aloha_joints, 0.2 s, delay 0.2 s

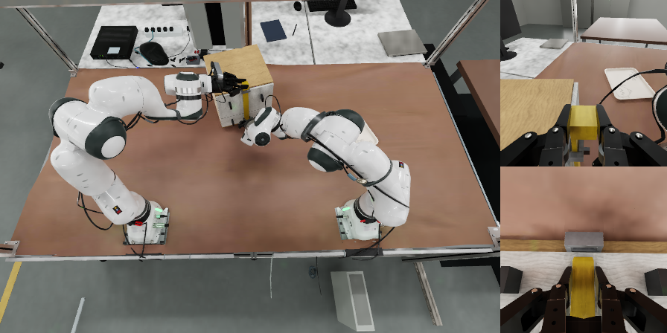R joints 71 44 -28 -99 -94 167 -49, 534 23 63, 76 21 -62, -28 96 -1, 30. L joints -48 8 11 -119 -112 142 128, 530 28 346, 29 -91 -31, -95 -30 -2, 30. Camera -274 -8 1192, 41 1 -91, -1 -100 -2
[-0.836, 0.139, 0.199, -2.077, -1.947, 2.476, 2.231, 0.34, 1.244, 0.768, -0.487, -1.736, -1.649, 2.910, -0.854, 0.34]

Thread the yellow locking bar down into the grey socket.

[-0.834, 0.174, 0.200, -2.083, -1.989, 2.455, 2.286, 0.00, 1.251, 0.753, -0.492, -1.749, -1.661, 2.911, -0.834, 0.34]
